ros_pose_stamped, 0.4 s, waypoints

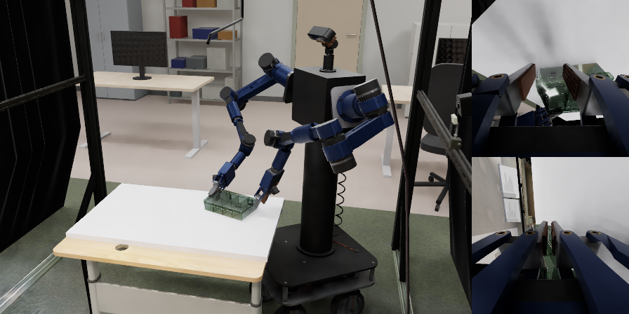R 455 -78 39, 72 61 -34, -22 -27 -94, 5. L 299 107 54, 20 -35 -91, 86 50 0, 40. Camera 980 1676 882, -32 -88 -34, -94 34 0
right_pose: {position: {x: 0.4547, y: -0.0783, z: 0.0391}, orientation: {x: -0.752, y: 0.323, z: -0.258, w: 0.513}}
right_gripper: {position: 0.0049}
left_pose: {position: {x: 0.2988, y: 0.1065, z: 0.0538}, orientation: {x: 0.487, y: 0.848, z: -0.104, w: 0.179}}
left_gripper: {position: 0.0403}

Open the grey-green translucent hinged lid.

right_pose: {position: {x: 0.4521, y: -0.0773, z: 0.0382}, orientation: {x: -0.753, y: 0.323, z: -0.255, w: 0.513}}
right_gripper: {position: 0.0000}
left_pose: {position: {x: 0.3005, y: 0.1050, z: 0.0515}, orientation: {x: 0.487, y: 0.848, z: -0.105, w: 0.179}}
left_gripper: {position: 0.0395}
